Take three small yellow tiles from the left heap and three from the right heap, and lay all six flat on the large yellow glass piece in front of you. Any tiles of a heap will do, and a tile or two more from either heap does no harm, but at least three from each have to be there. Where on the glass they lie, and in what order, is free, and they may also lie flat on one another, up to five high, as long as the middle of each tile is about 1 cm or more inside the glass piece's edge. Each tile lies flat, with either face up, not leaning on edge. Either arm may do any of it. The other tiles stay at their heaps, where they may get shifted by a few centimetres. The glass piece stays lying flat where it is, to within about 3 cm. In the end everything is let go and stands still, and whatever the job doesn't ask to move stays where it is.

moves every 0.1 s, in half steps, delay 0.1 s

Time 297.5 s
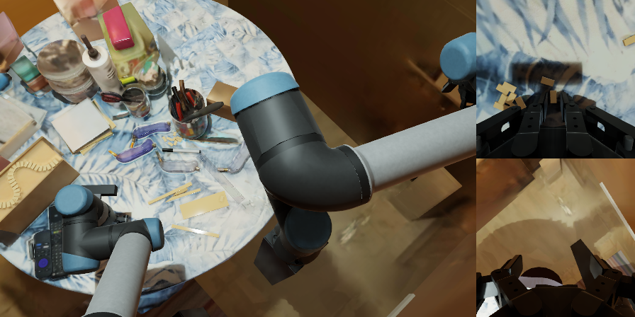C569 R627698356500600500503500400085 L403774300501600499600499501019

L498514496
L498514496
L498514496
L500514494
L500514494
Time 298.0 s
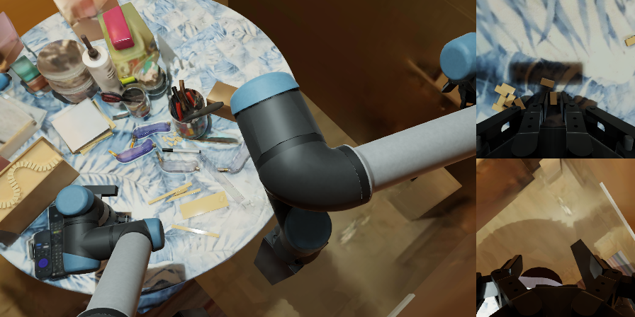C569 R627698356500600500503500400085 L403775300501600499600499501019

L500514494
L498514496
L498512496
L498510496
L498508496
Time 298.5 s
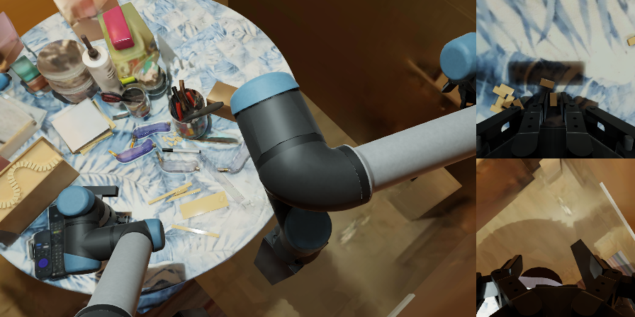C569 R627698356500600500503500400085 L403776300501600499600499501019

L498506496
L498506496
L500504497
hold
hold
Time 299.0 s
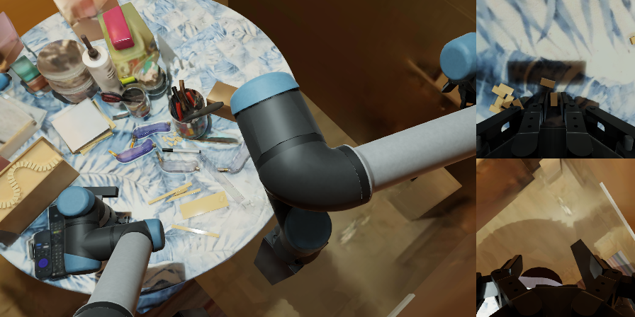C569 R627698356500600500503500400085 L403777299501600499600499501019

hold
L501500498500500500482
L501500498500500500482
L501500498500500500482
hold
L500500500500500500493
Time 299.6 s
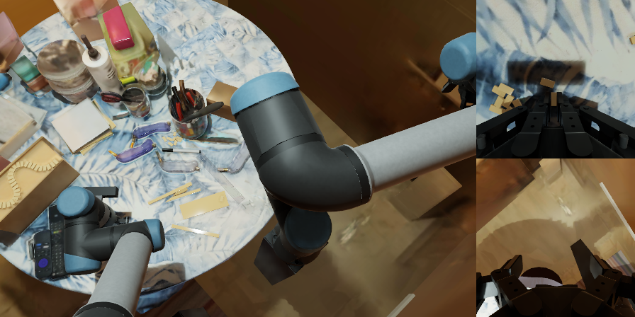C569 R627698356500600500503500400085 L403777299501600499600499501008

L500500500500500500492
L500500500500500500492
hold
L500498500
hold
L500490500
L500482500
L500474500
L502468501
L500464503
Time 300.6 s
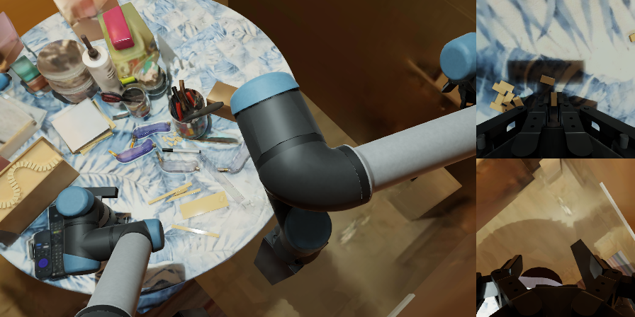C569 R627698356500600500503500400085 L403776299501600498600499501008

L500460503
L500468506
L500474506
L500482506
L500488506
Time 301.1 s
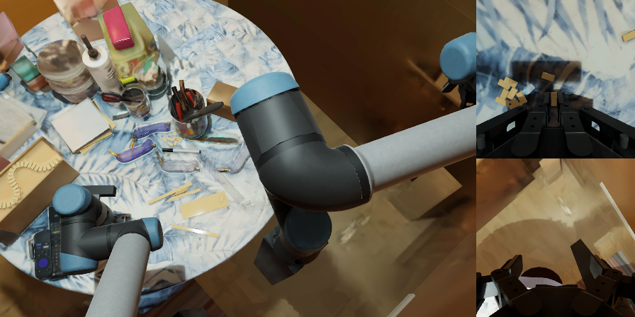C569 R627698356500600500503500400085 L403772298501600498600499501008

L500490506
L500492506
L499492504
L500494503
L500496503
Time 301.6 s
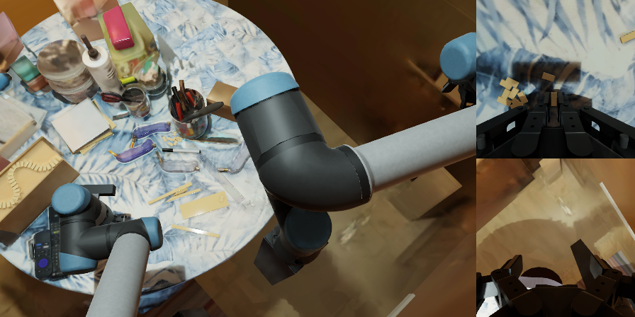C569 R627698356500600500503500400085 L403771299501600498600499501008

hold
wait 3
L509502505500506500492
L531502522500524500492
L567500545500548500492
L611500570500578500492
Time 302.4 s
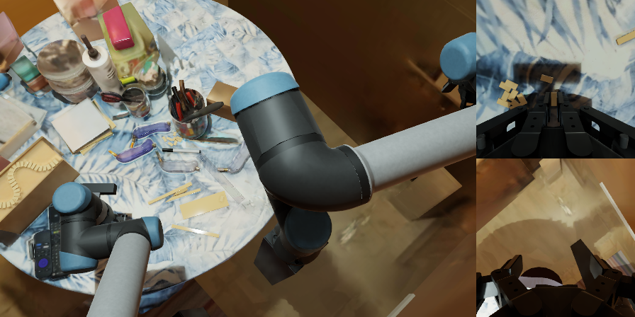C569 R627698356500600500503500400085 L405771301501600499600499496008

L658500589500606500492
L701500597500630500492
L738500595500648500492
L694502570500618500492
L708502556498624499492
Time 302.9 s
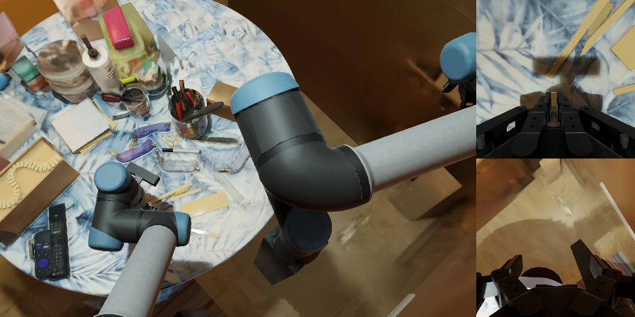C569 R627698356500600500503500400085 L431770315500600499579500439008

L718502541498626499492
L732502529498632499492
L731504514500630500492
L706504501500614500492
L658504494500588500492
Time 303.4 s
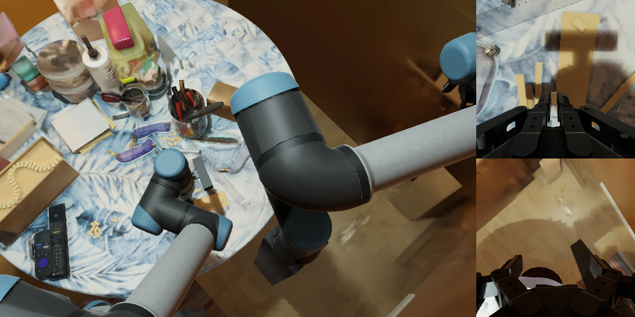C569 R627698356500600500503500400085 L464770320500600499526500403008

L604504492500558500492
L561504494499534502492
L530504496499516502492
L514504499499508502492
L506504500
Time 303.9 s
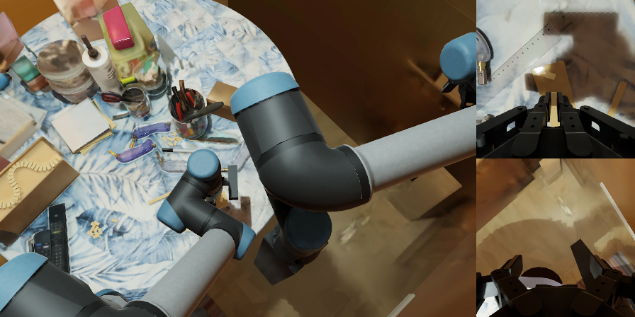C569 R627698356500600500503500400085 L477770320500600500502500400008

L501504498
L501504498
hold
hold
hold
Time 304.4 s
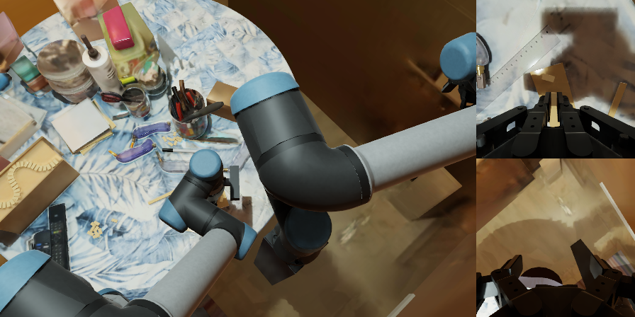C569 R627698356500600500503500400085 L477770319499600499501499400008

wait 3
L499506502
L500514500
L500522500
L498526499
L498528499
L498526499
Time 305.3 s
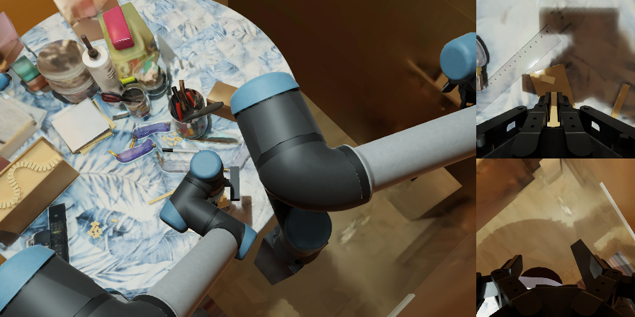C569 R627698356500600500503500400085 L477773320499600499501499400008

L498522499
L498518499
L498514499
L498508499498500499514
L498506499498500499509
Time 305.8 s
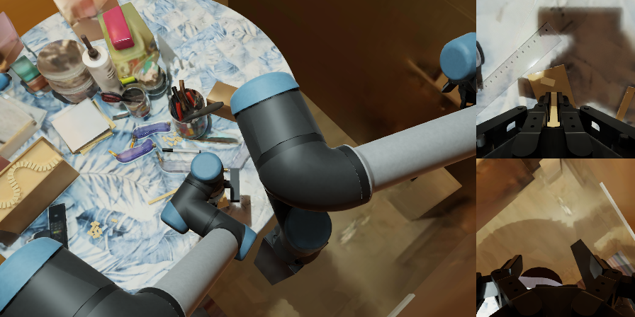C569 R627698356500600500503500400085 L477775320499600499501499400008

L498504499498500499509
L498502499501500498509
hold
hold
hold
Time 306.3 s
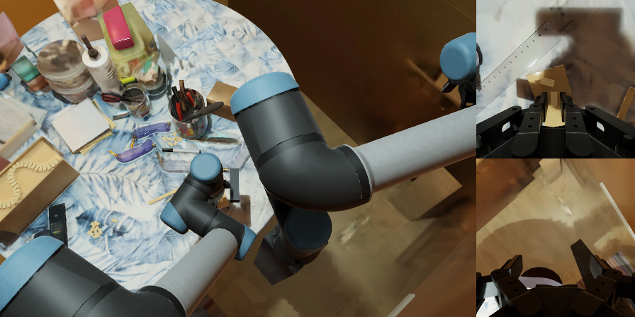C569 R627698356500600500503500400085 L477776319500600499501499400018

hold
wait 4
L499490502
L499484502
L500478500
L502472501
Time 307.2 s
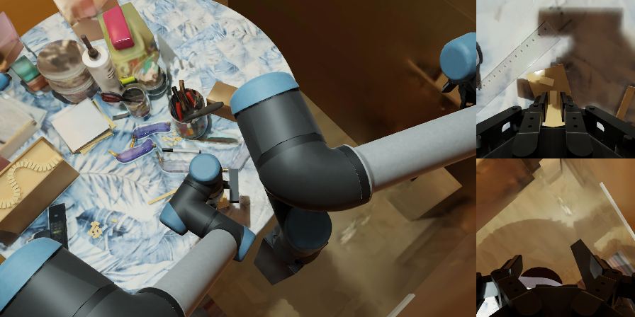C569 R627698356500600500503500400085 L477775319500600499501499400018

L502470501
L502468501
L502476501
L502482501
L500490503
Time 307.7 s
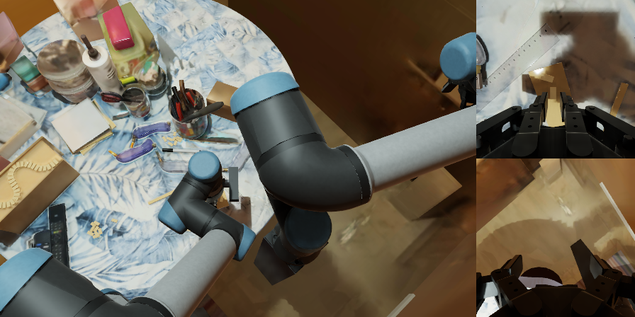C569 R627698356500600500503500400085 L477771319500600499501499400018

L500494503
L502496504
L503498503
L502498501
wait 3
L493500502
L474500506500502500500
L441502510500506500500
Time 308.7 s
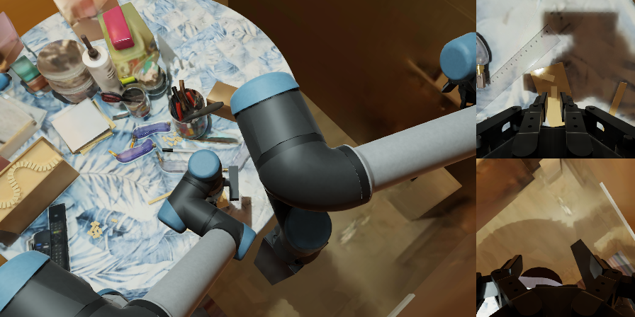C569 R627698356500600500503500400085 L477770319500600500501500400018

L403502514500510500500
L365502513500516500500
L329504508500520500500
L302504500500524500500
L281504488500526500500
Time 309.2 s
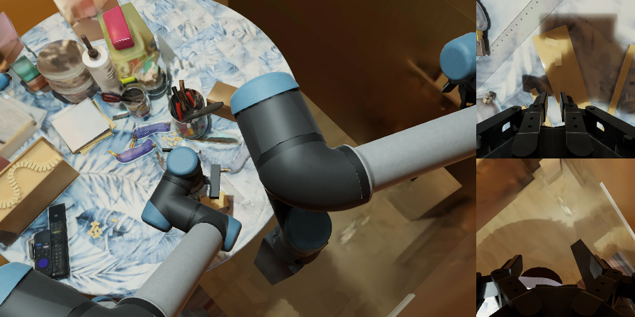C569 R627698356500600500503500400085 L459770322500600500494500400018

L268504471500528500500
L265504453500528500500
L272506440500528500500
L285506428500526500500
L306506422500524500500
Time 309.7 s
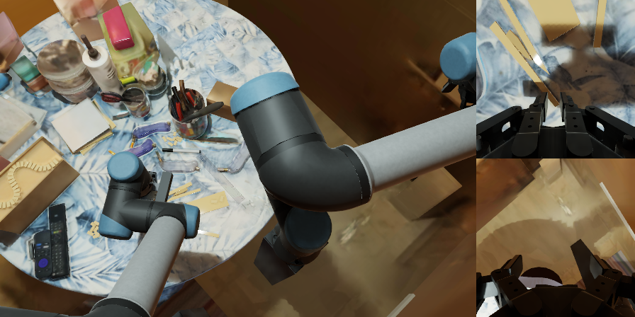C569 R627698356500600500503500400085 L424771317500600500480500402018

L333504421500522500500
L365504430500518500500
L401504443500514500500
L438502462500508500500
L464502477
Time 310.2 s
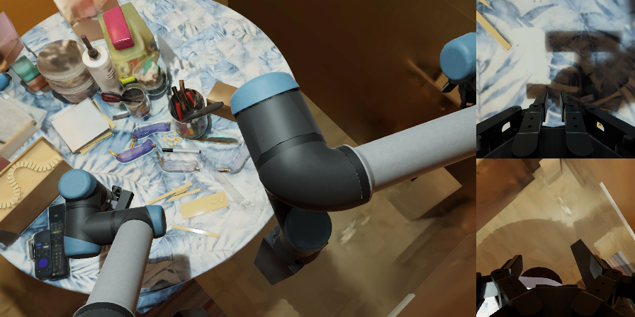C569 R627698356500600500503500400085 L403771307500600500470500405018

L482502487
L491502492
L495502493
L498502496
L498502496
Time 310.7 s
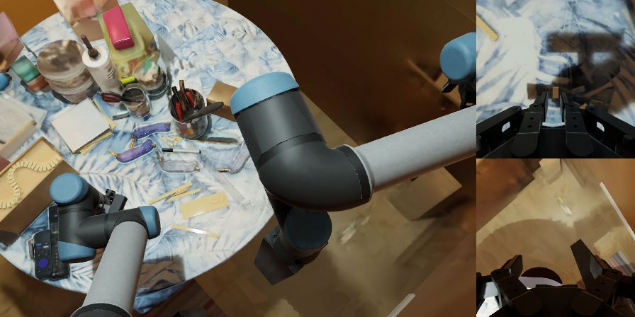C569 R627698356500600500503500400085 L400771306500600500469500405018

hold
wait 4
L502504501
L502508501500502500500
L502512501
L501514498500504500500
